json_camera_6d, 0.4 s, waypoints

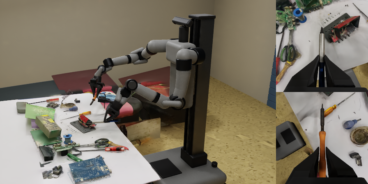R -291 28 2139, -8 98 -16, -99 -6 10, 19. L -183 159 1767, -59 78 22, -5 -30 95, 16. Base. Camera 830, 0 -94 -34
{"right": {"position": [-0.291, 0.028, 2.139], "rotation": [-0.089, -0.166, -0.982, -0.993, -0.065, 0.101], "gripper": 0.019}, "left": {"position": [-0.183, 0.159, 1.767], "rotation": [-0.805, -0.550, -0.222, -0.054, -0.305, 0.951], "gripper": 0.016}, "base": [0.000, 0.000, 0.000]}

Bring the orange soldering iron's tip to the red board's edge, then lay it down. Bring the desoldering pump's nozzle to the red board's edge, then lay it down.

{"right": {"position": [-0.297, 0.041, 2.178], "rotation": [-0.097, -0.188, -0.977, -0.992, -0.057, 0.109], "gripper": 0.000}, "left": {"position": [-0.195, 0.168, 1.756], "rotation": [-0.751, -0.504, -0.427, -0.311, -0.301, 0.901], "gripper": 0.000}, "base": [0.000, 0.000, 0.000]}
